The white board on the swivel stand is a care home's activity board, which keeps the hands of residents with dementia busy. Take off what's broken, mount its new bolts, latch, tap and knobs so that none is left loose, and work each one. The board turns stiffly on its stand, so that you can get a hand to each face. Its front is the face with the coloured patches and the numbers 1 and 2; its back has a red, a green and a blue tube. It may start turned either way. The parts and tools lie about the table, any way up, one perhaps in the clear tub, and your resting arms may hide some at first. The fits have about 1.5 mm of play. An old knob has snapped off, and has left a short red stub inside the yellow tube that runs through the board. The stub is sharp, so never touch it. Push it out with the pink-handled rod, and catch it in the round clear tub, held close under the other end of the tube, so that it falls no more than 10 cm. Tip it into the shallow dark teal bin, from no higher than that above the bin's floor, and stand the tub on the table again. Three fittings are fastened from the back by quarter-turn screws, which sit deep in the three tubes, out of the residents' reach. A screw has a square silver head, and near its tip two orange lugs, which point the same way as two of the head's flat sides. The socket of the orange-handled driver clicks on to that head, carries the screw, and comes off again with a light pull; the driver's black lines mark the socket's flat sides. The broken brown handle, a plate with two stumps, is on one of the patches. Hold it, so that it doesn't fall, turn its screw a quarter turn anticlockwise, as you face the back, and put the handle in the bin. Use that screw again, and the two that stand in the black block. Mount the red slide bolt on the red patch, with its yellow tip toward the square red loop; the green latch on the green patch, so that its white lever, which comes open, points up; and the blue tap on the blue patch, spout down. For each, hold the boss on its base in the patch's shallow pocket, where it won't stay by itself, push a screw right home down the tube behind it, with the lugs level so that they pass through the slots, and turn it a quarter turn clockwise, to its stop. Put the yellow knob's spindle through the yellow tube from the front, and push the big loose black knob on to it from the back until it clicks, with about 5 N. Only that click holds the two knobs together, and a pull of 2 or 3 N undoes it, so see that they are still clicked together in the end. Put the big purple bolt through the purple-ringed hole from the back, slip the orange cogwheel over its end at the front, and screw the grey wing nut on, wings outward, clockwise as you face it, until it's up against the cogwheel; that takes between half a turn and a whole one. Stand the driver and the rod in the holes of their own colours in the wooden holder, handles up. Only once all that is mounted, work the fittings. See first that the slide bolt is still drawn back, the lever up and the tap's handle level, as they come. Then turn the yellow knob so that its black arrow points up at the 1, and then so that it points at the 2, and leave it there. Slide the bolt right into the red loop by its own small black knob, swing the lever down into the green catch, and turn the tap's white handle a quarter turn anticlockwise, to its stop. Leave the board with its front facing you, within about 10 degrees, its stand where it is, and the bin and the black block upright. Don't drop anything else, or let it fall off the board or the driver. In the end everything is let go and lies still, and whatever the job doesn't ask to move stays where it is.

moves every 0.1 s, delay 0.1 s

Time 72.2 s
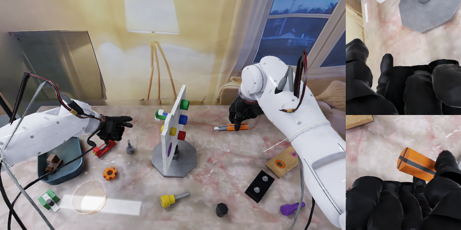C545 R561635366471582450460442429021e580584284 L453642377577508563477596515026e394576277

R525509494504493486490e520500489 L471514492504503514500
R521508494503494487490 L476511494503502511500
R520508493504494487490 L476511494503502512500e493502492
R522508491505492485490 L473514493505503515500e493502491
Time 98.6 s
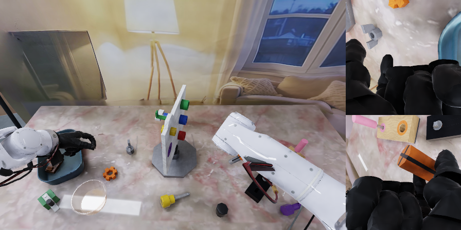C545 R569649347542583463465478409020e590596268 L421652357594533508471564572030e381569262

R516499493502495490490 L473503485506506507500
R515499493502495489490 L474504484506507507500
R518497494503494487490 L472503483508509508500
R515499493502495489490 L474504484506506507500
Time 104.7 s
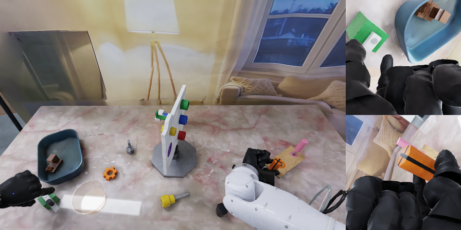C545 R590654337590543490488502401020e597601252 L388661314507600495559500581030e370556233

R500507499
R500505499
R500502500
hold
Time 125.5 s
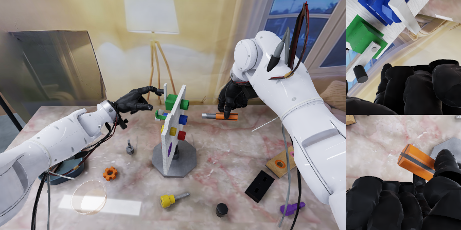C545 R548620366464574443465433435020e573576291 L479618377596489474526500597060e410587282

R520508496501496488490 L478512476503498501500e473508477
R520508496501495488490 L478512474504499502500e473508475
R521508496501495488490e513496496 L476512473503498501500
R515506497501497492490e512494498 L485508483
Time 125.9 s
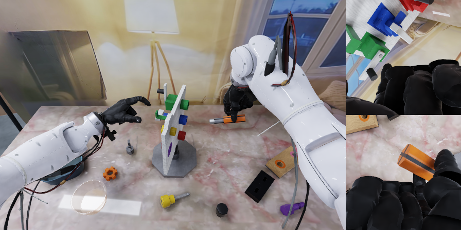C545 R555623365479579442460439432020e575576290 L470622367597493476524496597060e400588274

R517504498501498491490 L486509482503498502500
R518505498501497490490 L482510478505498502500
R521507497501496488490 L474515474505497503500
R514505497501497492490 L484510483502498502500
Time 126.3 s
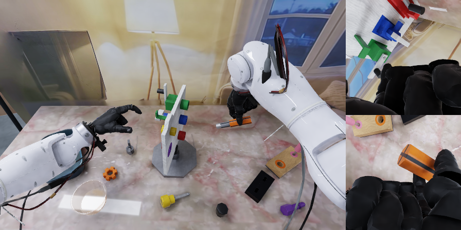C545 R560625364491581443455445429020e578575289 L463626360597497478522490597060e394588268

R514506497501497492490e510496497 L485509483503499502500
R518507497502496490490e512494496 L481510479505499503500
R523507496502496488490 L474516475505497505500
R515504497501498492490 L484510484503498503500
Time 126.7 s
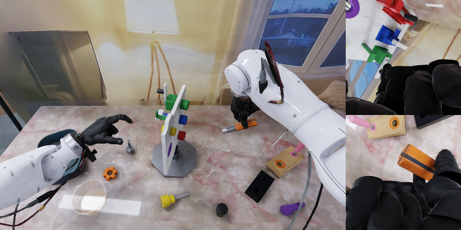C545 R566628363506583444453453425020e582574288 L455630352598504481520485597060e388587261

R514505497501497492490 L484509483504499503500
R518506497501496490490 L480510479506499505500
R521508496501496488490 L473515475506498506500
R514506497500498492490 L484510485503499504500
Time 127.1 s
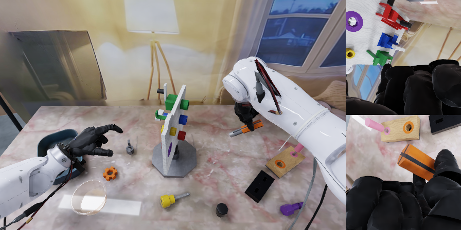C545 R572630362519582446451460422020e584574287 L447634344598511483520478596060e384586256

R513506497500497492490e507494498 L484510485503499505500
R518506497501496490490e509494497 L480511480506499507500
R522506496502496488490 L473514475506499508500
R515504497501498492490 L484510484503500504500
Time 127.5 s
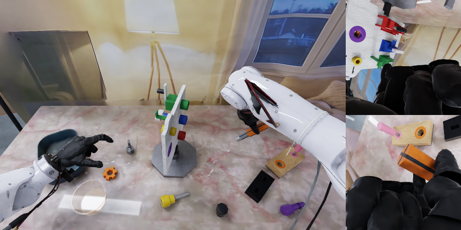C545 R577632361531580448451467419020e586574286 L440638338597520484521473594060e381584251

R514506496501497492490 L484510484503500505500
R518507497502496489490 L480512479505501508500
R521509495501496488490 L474516475506500511500
R513506496500497493490 L484510485503500506500
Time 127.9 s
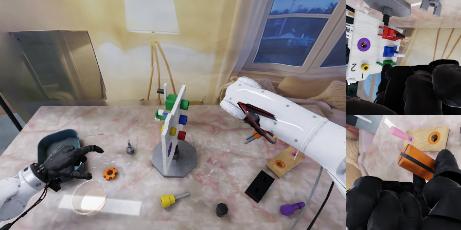C545 R582634360544576452451475416020e588574284 L432642331594531486525468592060e379581248

R514506496501497493490 L485510484502501506500
R518506497502496489490e506497497 L481513479505502510500
R521509494501496488490e506497497 L476516476505502512500
R523507496501495487490 L477516477504503512500
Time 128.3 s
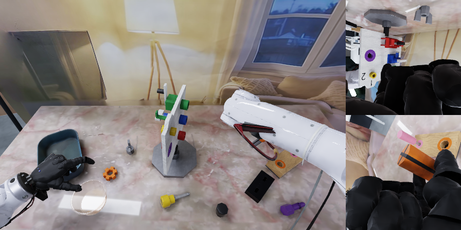C545 R588637359556570456453482413020e589575283 L425646323589543485531466589060e377578244

R525508496502495486490 L476517477503504513500
R520509495501496488490 L479514481502503511500
R519510494500496489490 L482514483502503511500
R520508496501496488490 L485515484502504511500
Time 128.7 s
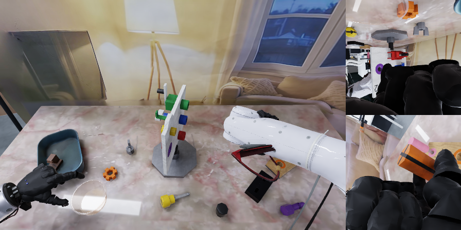C545 R595640358570561462457492410020e591576281 L417652315580558483541468585060e375575242

R520508494501497489490 L486514486501504510500
R514506495501498493490 L490509491501503507500
R512504496501498494490 L492508493501502506500
R512503497501498494490 L493508494501502506500
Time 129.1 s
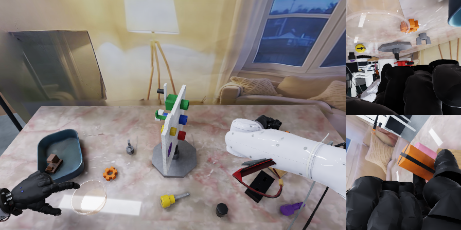C545 R600642357578553466461499408020e591577280 L413656311572567481549472583060e374573241

R511504497500498494490 L494508494500502506500
R511503498500499495490 L495506495500502505500
R510503498500499496490 L496505495500502504500
R507502498500499497490 L497503497
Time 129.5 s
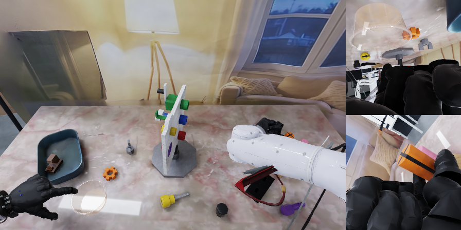C545 R603643356582547468463501407020e592578280 L411659309566572478553475581060e374572240

R507502498501499497490 L497503498500501503500
R508502498501499496490 L496504497501501504500
R509502497500500496490 L496504497501501504500e500501495
R506501498 L499503498e500503496
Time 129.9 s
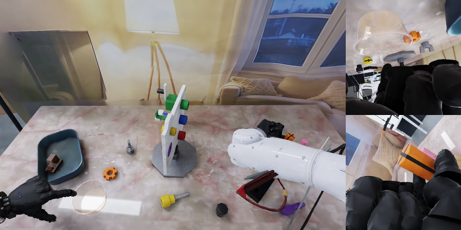C545 R605644356584544470465503406020e592579279 L410661308563575478555477580060e374572240

R503500499
hold
R502500499
R502499499
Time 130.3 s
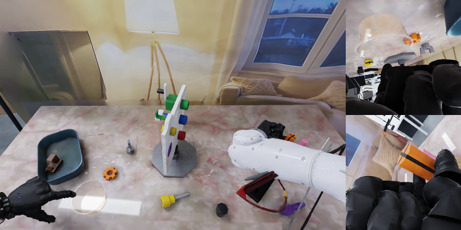C545 R606644356584544469465503407020e592579279 L410661308562575478555477580060e373572239

R502499499
hold
hold
hold
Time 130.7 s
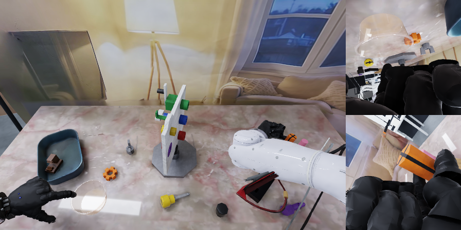C545 R606644356585544469464503407020e592579279 L410661308562575478555477580060e373572239

hold
R501502499500499500490
R502504497500499499490
R502506495
R502506495499499499490
R502506495499498498490
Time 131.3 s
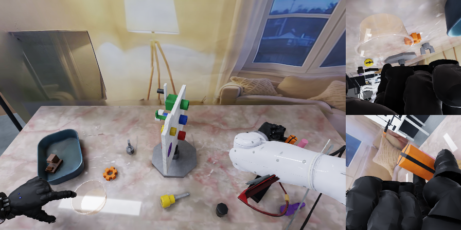C545 R607646354586542471466504406020e593580278 L410661308562575478555477580060e373572239

R503506494
R502506495
R502505496500499499490
R501506497
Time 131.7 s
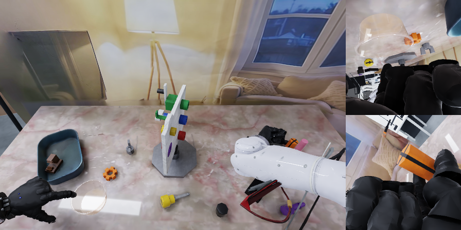C545 R608648352587541472467504406020e593580277 L410661308562575478555477580060e373572239

R502507496
R502507496499499499490
R501505497
R501506497
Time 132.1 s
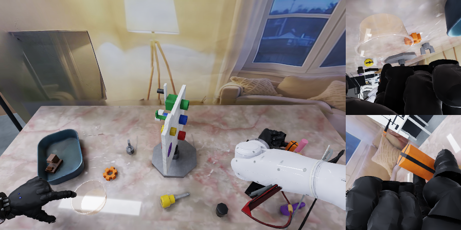C545 R608650351588540472468504405020e593581277 L410661308562575478555477580060e373572239

R501507499
R501508499500499499490
R499508499
R499509499
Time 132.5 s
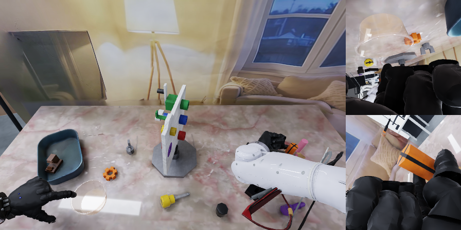C545 R609653350588539473469504405020e592583277 L410661308562575478555477580060e373572239

R499507501
R499507501
R499508500
R499508500
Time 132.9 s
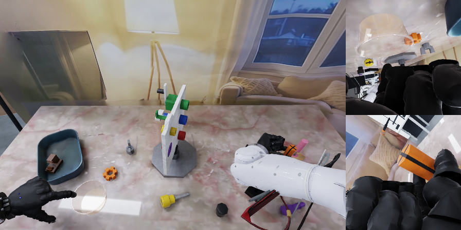C545 R609655351588539473469504405020e591584277 L410661308562575478555477580060e373572239

R499507500
R499508500
R499507500
R499505500
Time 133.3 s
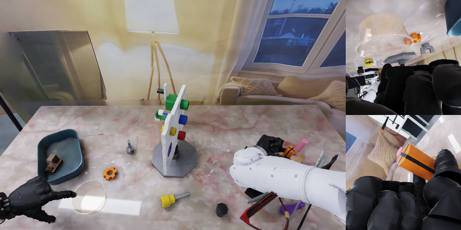C545 R609657351588539473469504405019e590585277 L410661308562575478555477580060e373572239

R499503500
R499502500
hold
hold
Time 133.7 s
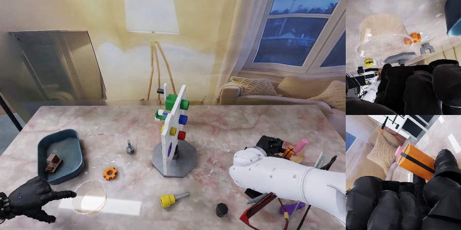C545 R609658351588539473469504405019e589586277 L410661308562575478555477580060e374572239

R499501500500500500523 L502503499500500500471
R499500500500500500523 L504505498500500500471
R499500500500500500517 L509511496500500500487
L512514495
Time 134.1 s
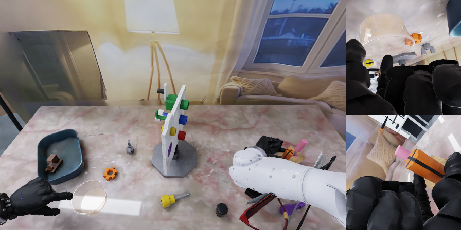C545 R609658351588539473469504405036e589586277 L412663307562575479555477580030e374574239

R498499500 L514517494
R496498501 L514517494
R489495504 L511515495
R484492506 L508511495
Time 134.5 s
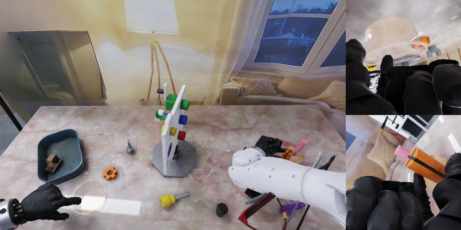C545 R607657351588538473469504405036e588586278 L417669306563575478555477580030e375577240

R481486511500502502500 L504508497
R482482515501504504500 L502506497
R491476521503506507500 L500503499
R501475522503508510500
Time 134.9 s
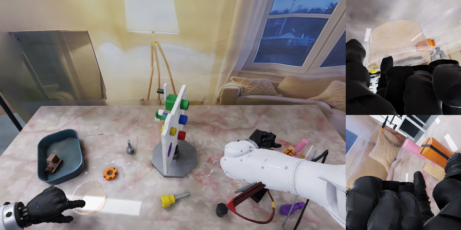C545 R600652355585543469464502407036e586584281 L419671305563575478555477580030e376579240

R513475522504511512500
R519478521505512513500
R523482517506512513500
R523485515507512513500
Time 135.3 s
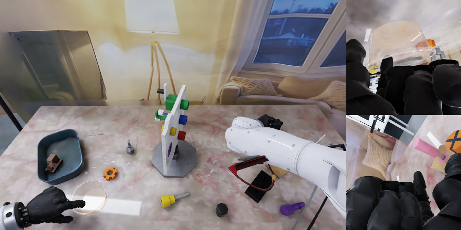C545 R607644364568562459449499414036e586579283 L418671305562575478555477580030e376579240

R524489512508512513500
R523491510509512513500
R523495507510511511500
R520497505509509509500
